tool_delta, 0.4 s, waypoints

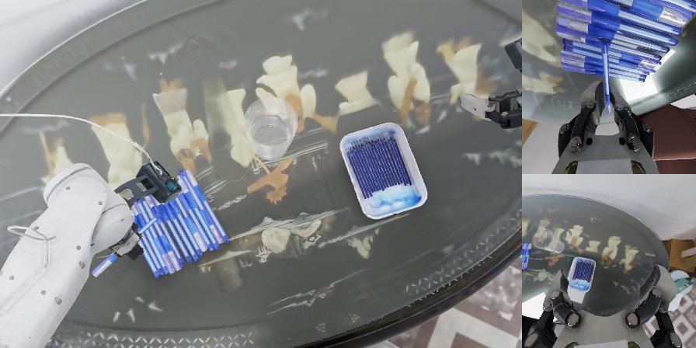R 328 757 366, -39 57 73, 88 -2 48, 126. L -221 991 177, 1 100 0, 70 0 -72, 8. Camera 1029, 0 96 28, 100 0 0

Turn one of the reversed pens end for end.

L499499500500499607492
